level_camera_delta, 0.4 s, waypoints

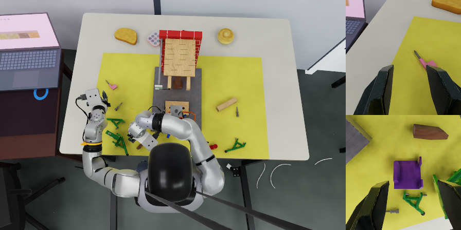R -142 946 209, -15 98 11, -63 -1 -78, 52. L -308 915 379, -22 45 86, 97 2 24, 35. Camera 1024, 1 96 30, 100 -1 0

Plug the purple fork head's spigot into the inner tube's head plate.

R503502505501501499499 L487522506501491501499
